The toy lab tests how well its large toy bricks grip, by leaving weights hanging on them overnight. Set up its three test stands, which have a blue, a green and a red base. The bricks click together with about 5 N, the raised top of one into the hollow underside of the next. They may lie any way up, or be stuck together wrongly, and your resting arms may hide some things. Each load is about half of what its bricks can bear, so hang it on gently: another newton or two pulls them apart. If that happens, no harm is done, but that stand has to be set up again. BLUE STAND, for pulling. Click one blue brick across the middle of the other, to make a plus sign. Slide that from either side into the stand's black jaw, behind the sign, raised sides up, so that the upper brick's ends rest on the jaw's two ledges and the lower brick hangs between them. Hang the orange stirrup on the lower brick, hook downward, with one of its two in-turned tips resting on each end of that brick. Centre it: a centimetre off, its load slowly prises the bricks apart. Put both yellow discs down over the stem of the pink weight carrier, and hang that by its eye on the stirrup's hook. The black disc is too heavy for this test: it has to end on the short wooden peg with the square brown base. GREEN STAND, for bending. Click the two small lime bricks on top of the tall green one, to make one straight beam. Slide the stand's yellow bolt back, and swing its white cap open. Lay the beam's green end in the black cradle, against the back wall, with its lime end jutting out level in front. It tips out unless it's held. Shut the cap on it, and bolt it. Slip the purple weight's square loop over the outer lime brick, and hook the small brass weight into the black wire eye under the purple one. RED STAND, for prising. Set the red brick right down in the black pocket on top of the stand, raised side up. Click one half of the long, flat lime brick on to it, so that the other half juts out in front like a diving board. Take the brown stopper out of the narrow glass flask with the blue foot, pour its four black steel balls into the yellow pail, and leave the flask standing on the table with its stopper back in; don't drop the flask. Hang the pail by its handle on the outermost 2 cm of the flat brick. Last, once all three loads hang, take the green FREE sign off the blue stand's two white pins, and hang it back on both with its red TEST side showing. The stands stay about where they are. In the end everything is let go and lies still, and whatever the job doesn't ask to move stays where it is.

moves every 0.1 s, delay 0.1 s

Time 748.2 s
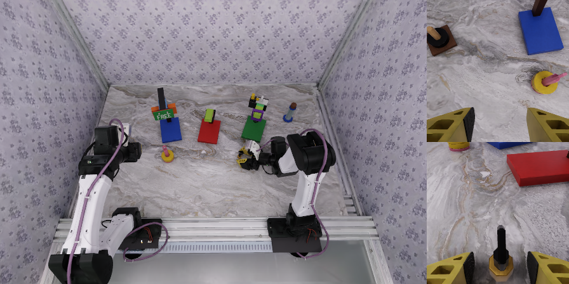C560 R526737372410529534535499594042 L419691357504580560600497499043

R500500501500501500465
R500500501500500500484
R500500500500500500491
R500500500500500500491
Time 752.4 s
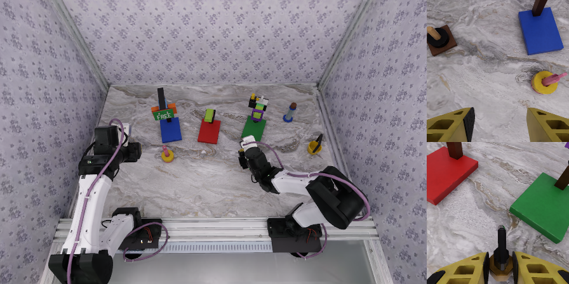C560 R533722375486542590596484523018 L419691357504580560600497499043

R512464525520530510490
R510467525520528511490
R509470525520526511490
R511472521517521510490
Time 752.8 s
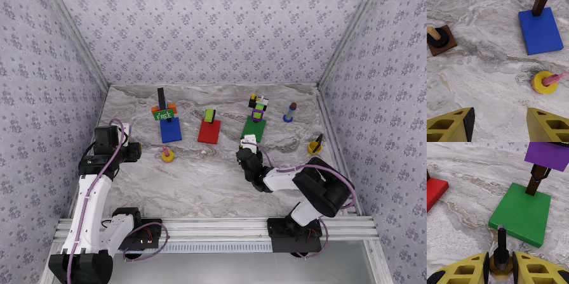C560 R536720379504532595599485500018 L419691357504580560600497499043

R512473518513515509490
R510475518513514509490
R507481522513515508490
R508488526514516508490
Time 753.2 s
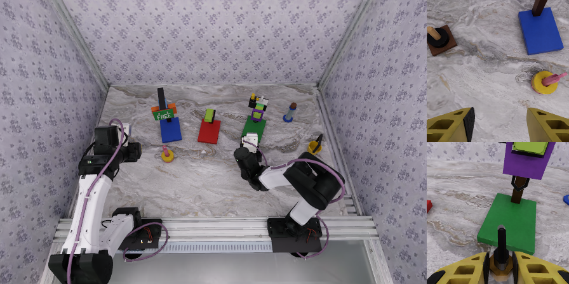C560 R538719383516524596598490486018 L419691357504580560600497499043

R510493528514517508490
R512493528514516509490
R511490527514515509490
R509487522514513509490
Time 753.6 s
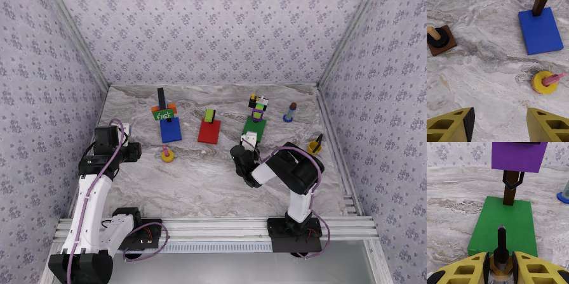C560 R540724389528519594596493473018 L419691357504580560600497499043

R508486519512510507490
R508487517510509506490
R508487517509508505490
R507487514508507505490
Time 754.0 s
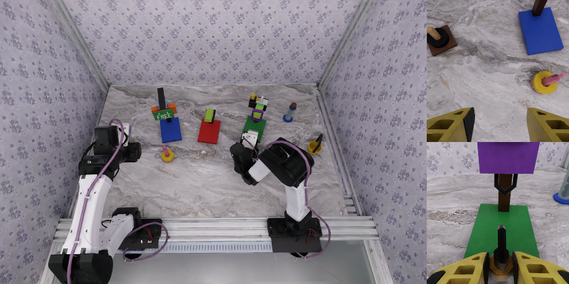C560 R541724393532515594595497468017 L419691357504580560600497499043

R505490512506504503490
R505492511504502501490
R505495512502501500490
R504496512
